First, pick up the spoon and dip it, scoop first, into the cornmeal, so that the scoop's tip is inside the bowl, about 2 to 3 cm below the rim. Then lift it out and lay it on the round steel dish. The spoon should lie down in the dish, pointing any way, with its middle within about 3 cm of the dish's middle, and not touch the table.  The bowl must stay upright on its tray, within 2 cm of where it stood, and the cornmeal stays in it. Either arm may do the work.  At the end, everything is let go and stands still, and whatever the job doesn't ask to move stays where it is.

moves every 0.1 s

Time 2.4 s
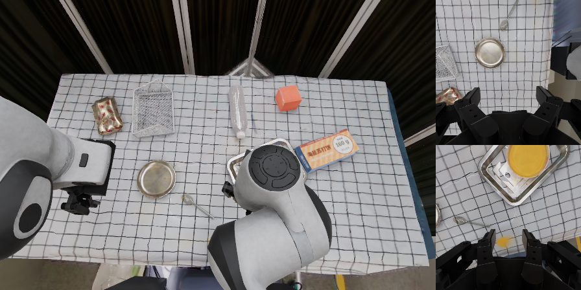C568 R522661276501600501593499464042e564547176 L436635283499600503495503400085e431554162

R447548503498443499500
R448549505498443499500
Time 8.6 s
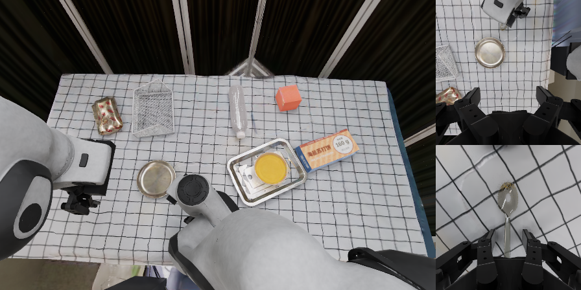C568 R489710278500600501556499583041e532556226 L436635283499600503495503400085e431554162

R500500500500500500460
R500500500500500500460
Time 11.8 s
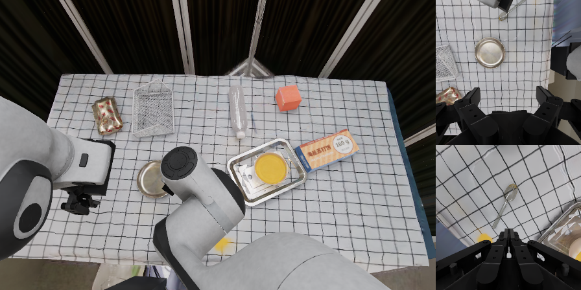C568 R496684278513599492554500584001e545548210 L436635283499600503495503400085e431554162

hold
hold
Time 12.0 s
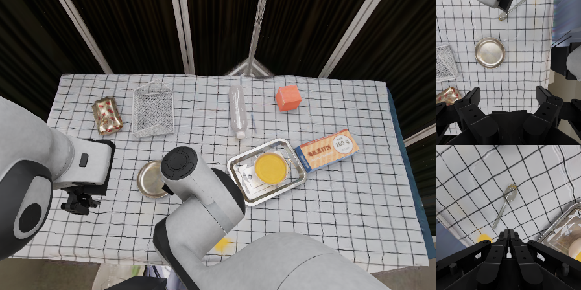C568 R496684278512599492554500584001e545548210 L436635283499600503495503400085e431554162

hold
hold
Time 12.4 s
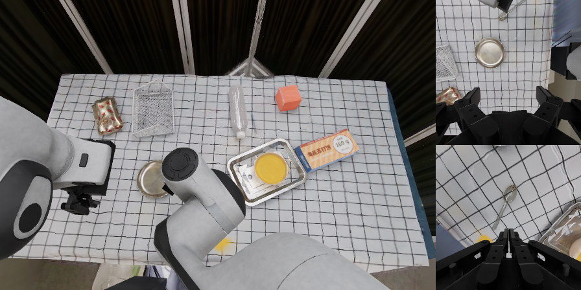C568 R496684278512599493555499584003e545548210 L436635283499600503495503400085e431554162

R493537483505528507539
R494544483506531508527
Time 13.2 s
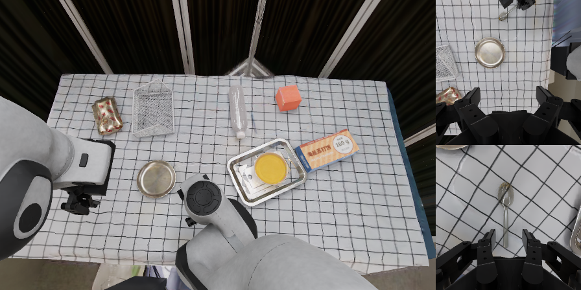C568 R495700273500600502585499553042e541550215 L436635283499600503495503400085e431554162

R492512500
R492509500
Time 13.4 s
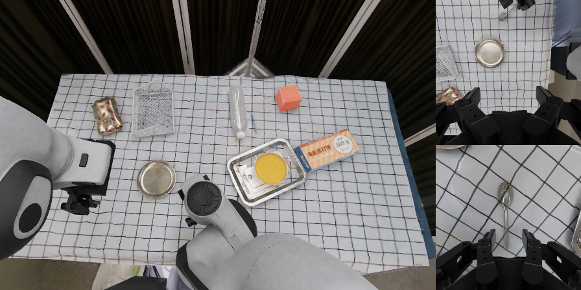C568 R495701273500600502585499552042e541550216 L436635283499600503495503400085e431554162

R492508500
R493508500
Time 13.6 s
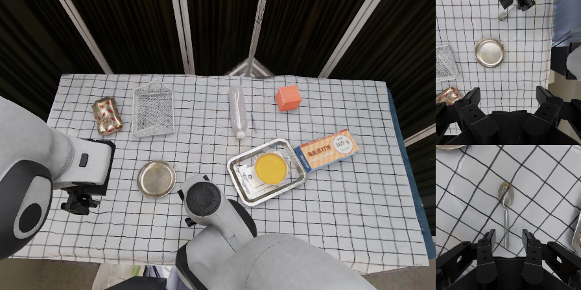C568 R495701272500600502586500552042e541550216 L436635283499600503495503400085e431554162

R493508501
R494507503
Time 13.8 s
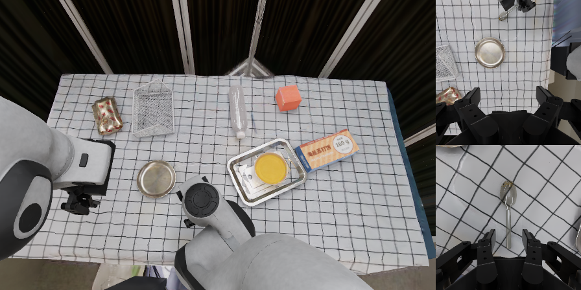C568 R494702272500600501586500552042e540550217 L436635283499600503495503400085e431554162

R496505504
R498503505
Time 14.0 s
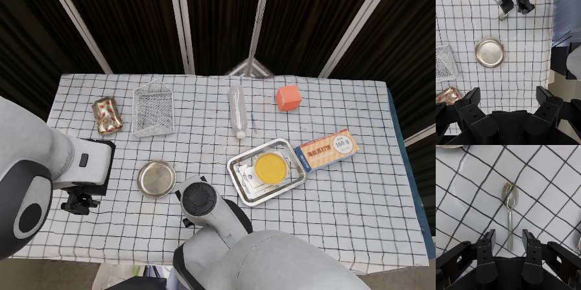C568 R493703272500600501586500551042e539551218 L436635283499600503495503400085e431554162

R500501503
hold
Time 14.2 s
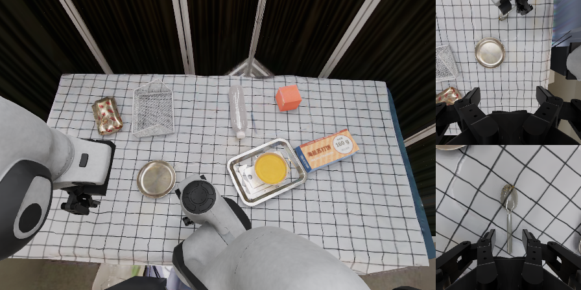C568 R493704273500600501586500551042e538552219 L436635283499600503495503400085e431554162

R501498499
R501497499
R501497499
R501497499
R501497499
R501497499
R501497499
R501497499
R501497499
R501497499
R501497499
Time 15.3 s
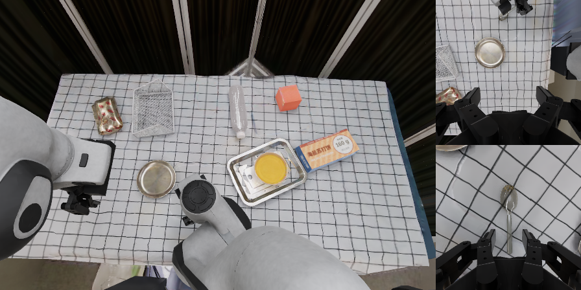C568 R493703273500600501586500551042e538552219 L436635283499600503495503400085e431554162

R501498498
R502499498
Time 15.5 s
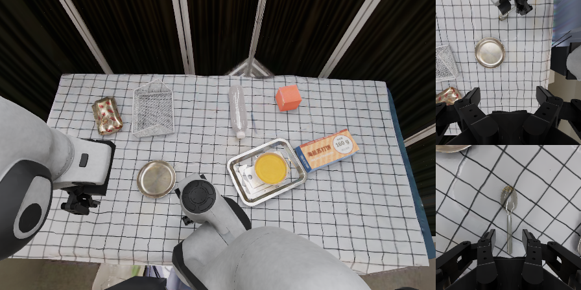C568 R493703274500600501586500551042e538551219 L436635283499600503495503400085e431554162

R502500497
R503500497
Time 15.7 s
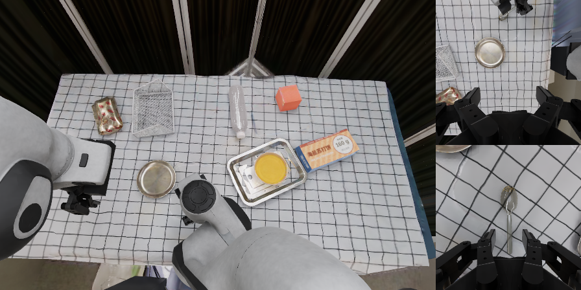C568 R493703274500600501586500551042e539551219 L436635283499600503495503400085e431554162

R502500498
R501500498
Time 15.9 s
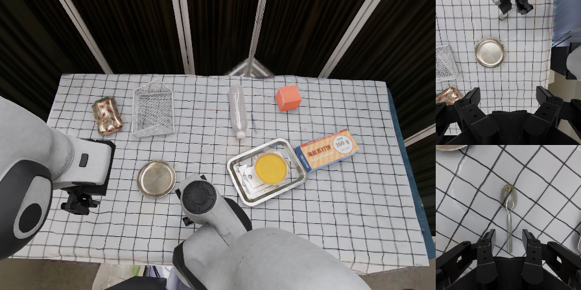C568 R493703273500600501586500551042e539551218 L436635283499600503495503400085e431554162

R500502500
R499505502
R498507503
R497510504
R496513505
R495515506
R495518506
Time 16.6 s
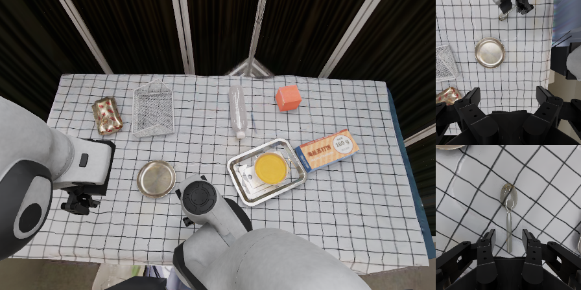C568 R494703273500600501586500551042e539551219 L436635283499600503495503400085e431554162

R494520507
R494521507
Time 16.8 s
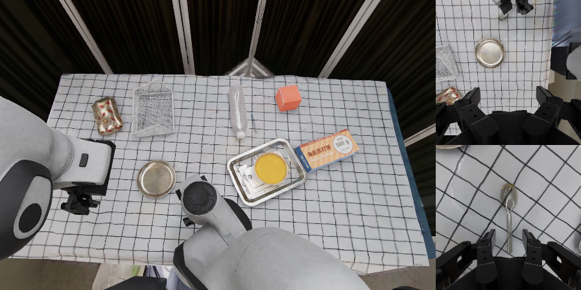C568 R494704273500600501586500551042e538552219 L436635283499600503495503400085e431554162

R494521507
R494521508
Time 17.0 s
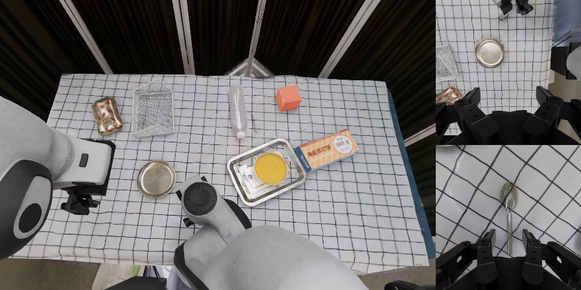C568 R494705272500600501586500551042e537552220 L436635283499600503495503400085e431554162

R494520508
R494520509
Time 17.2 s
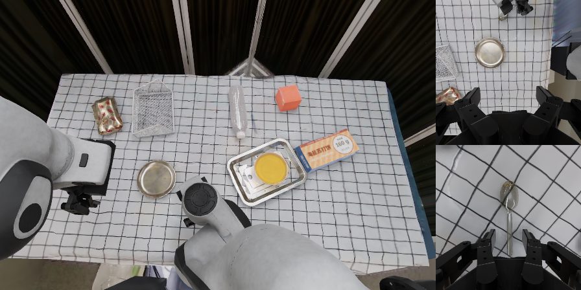C568 R494706272500600501586500551042e537553221 L436635283499600503495503400085e431554162

R494520509
R493520509
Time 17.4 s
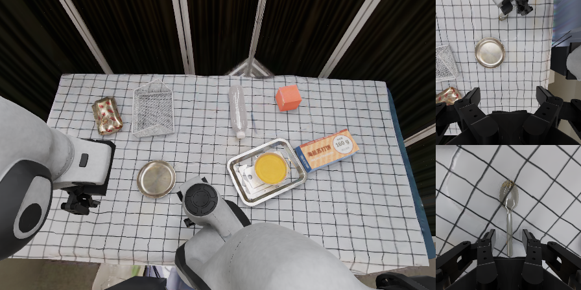C568 R494707272500600501586500551042e536553222 L436635283499600503495503400085e431554162

R493520509
R493520510
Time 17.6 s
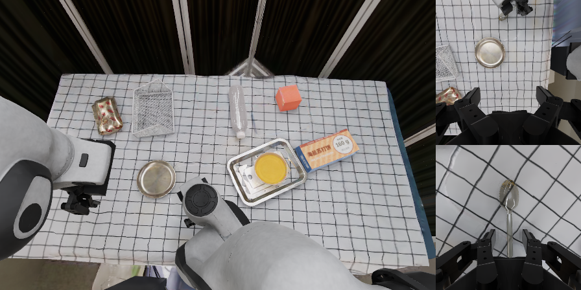C568 R494708272500600501586500551042e536553222 L436635283499600503495503400085e431554162

R493521510
R493521510
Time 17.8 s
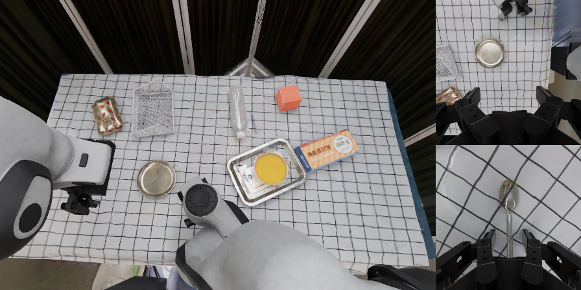C568 R494709272500600500586500551042e535554223 L436635283499600503495503400085e431554162

R493521509
R493521509
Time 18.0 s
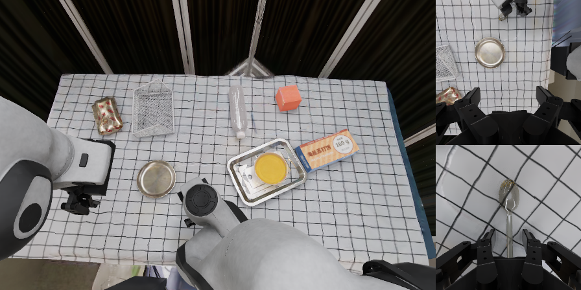C568 R494710272500600500586500551042e535554224 L436635283499600503495503400085e431554162

R493521509
R500500500
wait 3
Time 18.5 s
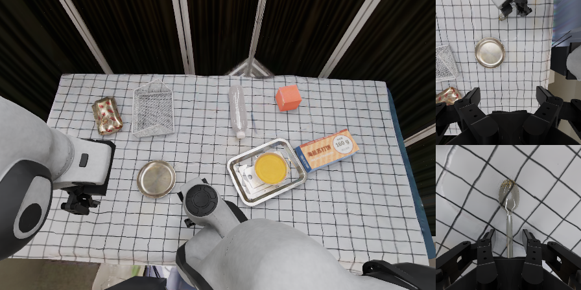C568 R494710272500600500586500551042e535554224 L436635283499600503495503400085e431554162

R500500500500500500460
R500500500500500500460
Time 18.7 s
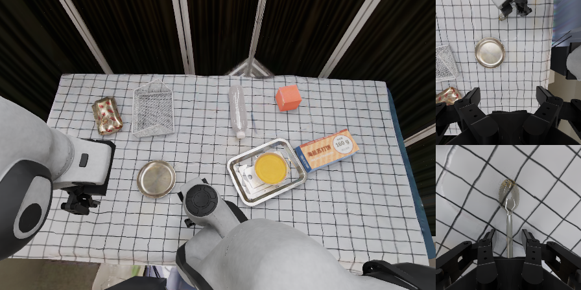C568 R494710272500600501586500551033e535554224 L436635283499600503495503400085e431554162

R500500500500500500460
R499502499500500500475
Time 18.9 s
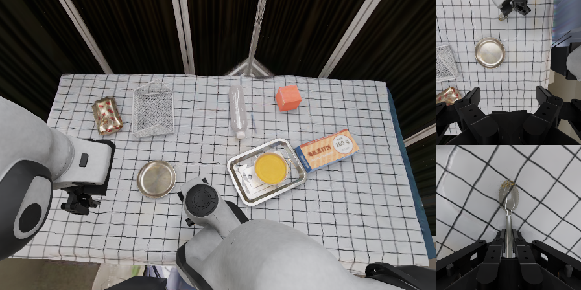C568 R494709272499600501586500551009e535554223 L436635283499600503495503400085e431554162

R500503499500500500490
R501503500500500500492
